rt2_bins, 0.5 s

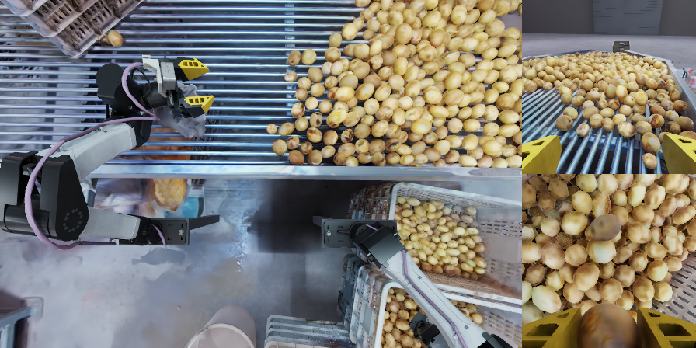R -343 -581 292, -25 -39 -88, -60 -65 46, 36. L 356 96 716, 20 -98 -1, -98 -20 2, 67. Camera 78 -64 1265, 12 6 -99, 0 -100 -6

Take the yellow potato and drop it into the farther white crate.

0 128 129 125 128 127 128 51 128 128 128 128 128 128 72
